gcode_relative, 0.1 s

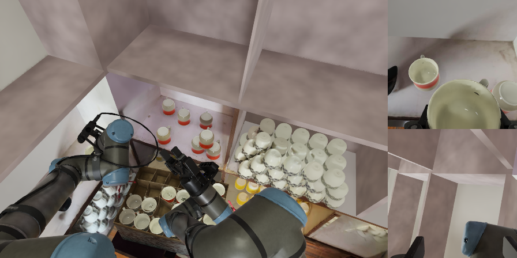R 462 189 359, 27 71 65, 25 60 -76, 87. L 464 511 182, 7 62 -78, 100 -6 5, 67. Camera 80 -20 1002, 59 19 -78, 30 -95 0

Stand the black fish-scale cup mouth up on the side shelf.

T1 G91 G1 X0.0 Y0.0 Z0.0 A0.0 B0.0 C0.0 S87.3
T2 G91 G1 X0.8 Y1.4 Z-0.4 A0.0 B0.0 C0.0 S43.8
